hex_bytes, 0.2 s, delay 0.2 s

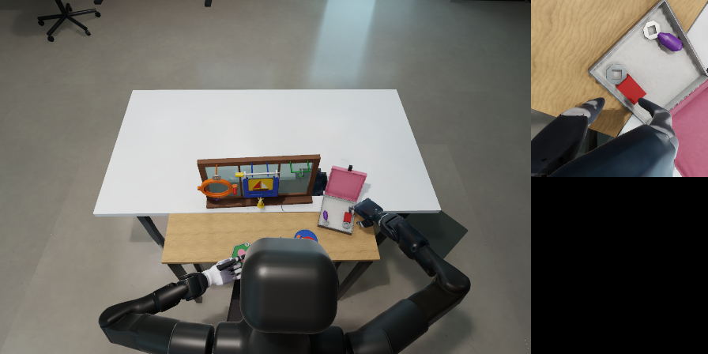R 370 1128 562, -13 98 15, -53 -20 83, 40, tips 2 87 169, 1 144 182, -12 97 120, -32 101 120, -51 103 118. L -50 1066 385, 87 -42 28, 27 85 45, 28, tips -13 109 156, -14 161 161, 5 116 106, 20 117 104, 41 119 104. Camera 1200, 1 83 56, 100 -1 0

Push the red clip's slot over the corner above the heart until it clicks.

8008008008008008007DA8008008008008008008008008008008008008008008008328C06CA67C79D7099FF800800800800800800800800800800800800800800800
